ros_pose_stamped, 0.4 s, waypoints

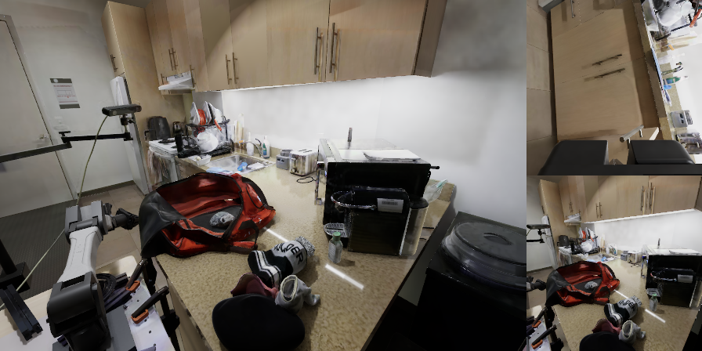R 260 621 122, 80 53 -28, 42 -16 89, 0. Camera 83 -510 689, 63 70 -35, 73 -68 -4
pose: {position: {x: 0.2599, y: 0.6207, z: 0.1223}, orientation: {x: 0.504, y: 0.623, z: 0.570, w: 0.182}}
gripper: {position: 0.0000}

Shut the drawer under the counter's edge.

pose: {position: {x: 0.2586, y: 0.6101, z: 0.0682}, orientation: {x: 0.440, y: 0.662, z: 0.558, w: 0.238}}
